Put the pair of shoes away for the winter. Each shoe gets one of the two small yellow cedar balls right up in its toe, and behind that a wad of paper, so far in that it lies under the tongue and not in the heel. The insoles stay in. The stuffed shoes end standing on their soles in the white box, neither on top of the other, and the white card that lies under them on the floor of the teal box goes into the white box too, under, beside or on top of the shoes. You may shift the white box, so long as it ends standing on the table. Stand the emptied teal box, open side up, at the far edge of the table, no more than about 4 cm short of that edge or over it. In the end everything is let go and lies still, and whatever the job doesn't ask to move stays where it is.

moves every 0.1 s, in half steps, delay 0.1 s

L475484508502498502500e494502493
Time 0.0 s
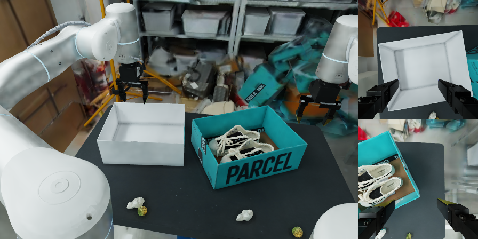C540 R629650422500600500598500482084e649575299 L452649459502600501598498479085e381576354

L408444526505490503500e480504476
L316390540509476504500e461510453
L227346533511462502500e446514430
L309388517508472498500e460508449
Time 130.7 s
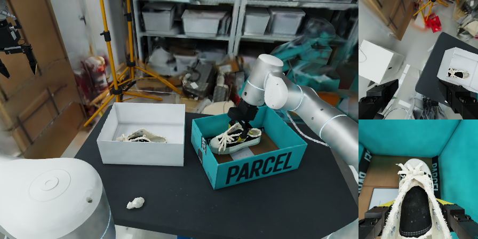C540 R565692449476597492468500595073e628613338 L355607442503600501596497527084e364581329

R497494503
R497494503
R497494503
R498496502
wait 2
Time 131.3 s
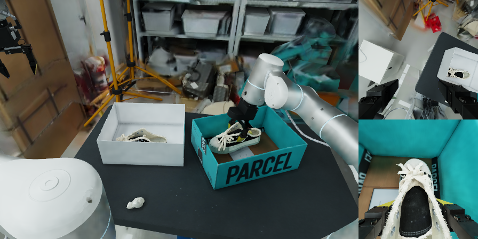C540 R565692449475597492469500595073e628612338 L355607442503600501596497527084e364581329

hold
R494482501501498494490e497488507
R481440506504492481490e490462519
R456380512513482464490e478432538
R420326520523476454490e462408551
R396300519529474446490e447400559
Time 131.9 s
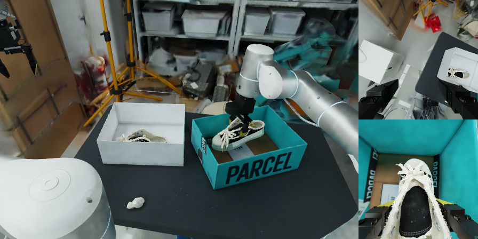C540 R564675450500600495464505593073e624602343 L355607442503600501596497527084e364581329

R387302515535478445490e435404559
R388320510538482451490e432418554
R402354503533486462490e440438542
R430406499522492477490e459464527
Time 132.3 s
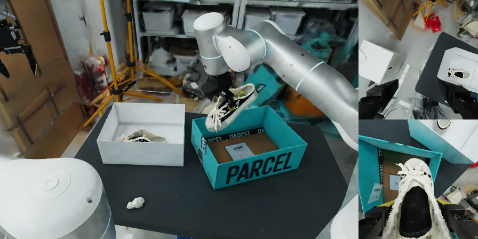C540 R549646451532594515457500590073e616588352 L355607442503600501596497527084e364581329

R466456501512496491490e480484513
R492486502
R504498501
R507500503
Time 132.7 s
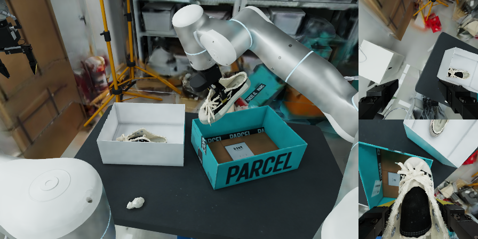C540 R542637451537590523454497589072e611584355 L355607442503600501596497527084e364581329

R505500503
R504500501
hold
hold
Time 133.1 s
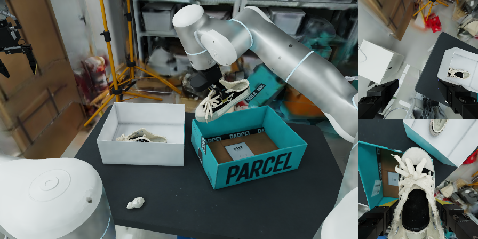C540 R543637451538590523454497589069e611584354 L355607442503600501596497527084e364581329

R500500502500500500460
R500500500500500500460
R500500500500500500460
R495504503498500500460e495502503
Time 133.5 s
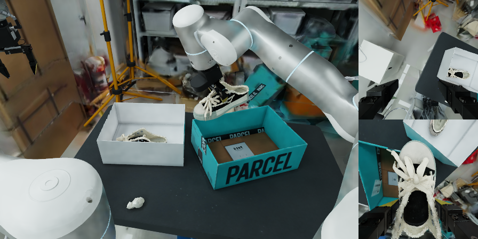C540 R543637451538590523454496589068e611584355 L355607442503600501596497527084e364581329

R480510513497502505490e482506512
R458520522494506510490e464510524
R433528531493510516490e444514535
R412534538490512519490e425516543
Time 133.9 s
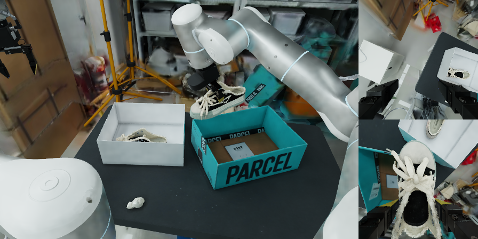C540 R536640455533592520458496591068e604585358 L355607442503600501596497527084e364581329

R398538541488514519490e410516546
R385536544488518521490e395512546
R374532542488520521490e385506544
R371524539488520521490e375498538
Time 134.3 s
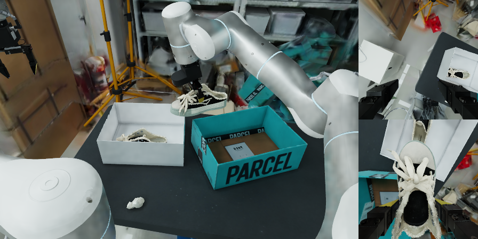C540 R518645463522597511468496595068e590587365 L355607442503600501596497527084e364581329

R370516535488520519490e372490530
R376506531489522517490e369482521
R381494526493522516490e374476511
R388482521495520515490e384470503
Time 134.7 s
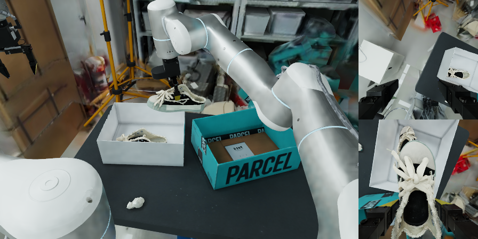C540 R494647470510599503482499598067e567585370 L355607442503600501596497527084e364581329

R407480516496520511490e393468497
R425478512496520509490e406468492
R436472508498516509490e424472490
R452474504499512506490e443476490
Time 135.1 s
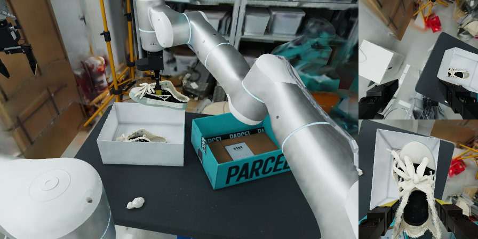C540 R477643473503600500496500600067e548580370 L355607442503600501596497527084e364581329

R469482501499506504490e466484493
R488494501e483492496
R496498499
R496498499
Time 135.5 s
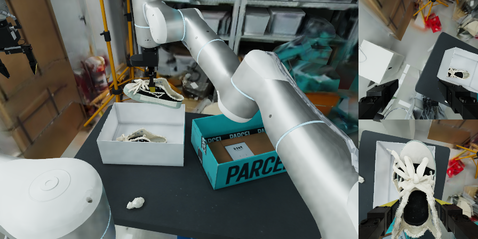C540 R473640473500600500500500600067e542577369 L355607442503600501596497527084e364581329

R493498497
R493498497
R495498497
R496498499
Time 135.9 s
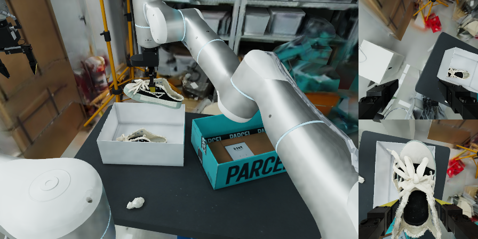C540 R473640473500600500500500600067e542577369 L355607442503600501596497527084e364581329

R496498499
hold
hold
hold
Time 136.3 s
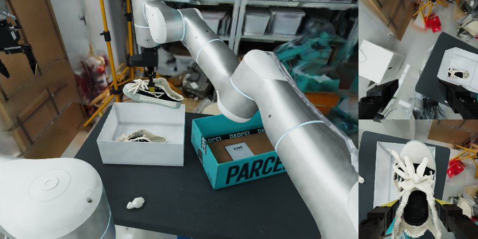C540 R472640473500600500500500600067e541578369 L355607442503600501596497527084e364581329

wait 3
R496510501e502504502
R486540501500498502490e497516503
R476580501e495530503
R484618503500500500490e491542504
R493638504498502502490e493550506
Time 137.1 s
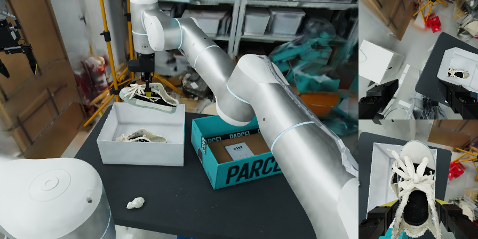C540 R466649473497600500498500600067e540581369 L355607442503600501596497527084e364581329

R508638508500504502490e499550504
R531634510500506498490e503546503
R537608510500506498490e502538502
R530570508e502524502
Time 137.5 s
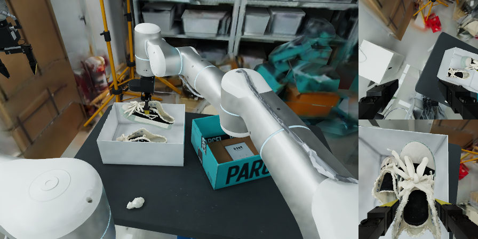C540 R464675474491600500501500600067e539591370 L355607442503600501596497527084e364581329

R524532507e502510502
R509508502
R502498502
R507500503
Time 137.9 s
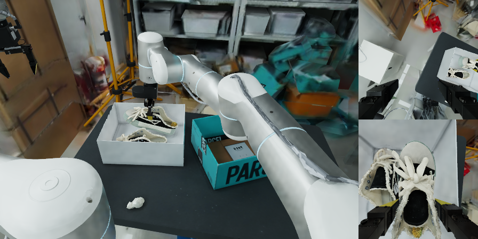C540 R467679475493600500502500600067e539593370 L355607442503600501596497527084e364581329

R507500503
R504500501
R504500501
hold
hold
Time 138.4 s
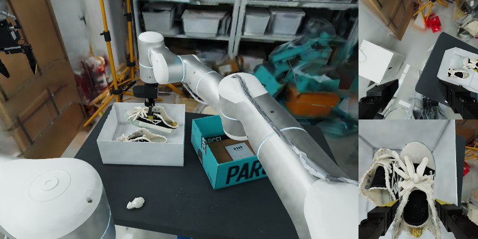C540 R467679475493600500502500600067e539593370 L355607442503600501596497527084e364581329

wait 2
R498512500501500504490
R498524500499502506490
R502530500499500506490
R494526501500500508490
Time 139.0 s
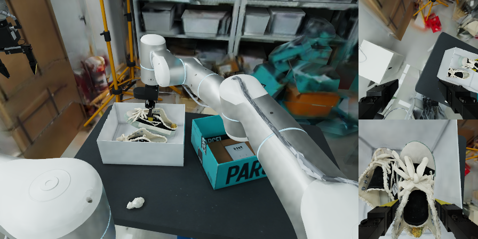C540 R467682475490600500502500600067e540595370 L355607442503600501596497527084e364581329

R487526499500500508490
R487528499500500508490
R485528499500500510490
R486526501500500510490
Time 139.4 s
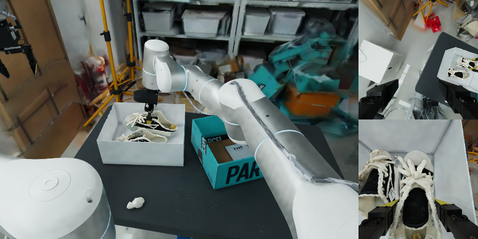C540 R464687475483599500502500600066e541598371 L355607442503600501596497527084e364581329

R488528501500500508490
R488528501500500508490
R485524499502500508490
R487518499
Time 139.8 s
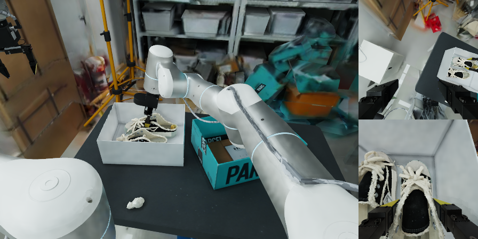C540 R461693475476597501503500600065e541601370 L355607442503600501596497527084e364581329

R491516496499500504490
R492514500
R493518497
R495516497502498498520
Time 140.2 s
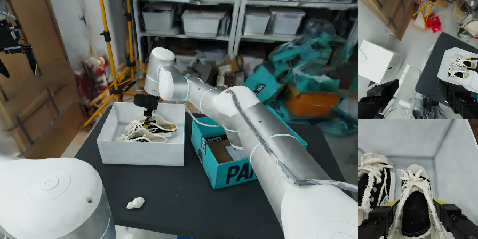C540 R460693476473596500503501600065e541603370 L355607442503600501596497527084e364581329

R497514497502498498520
R499514496500498498517
R500506498
hold
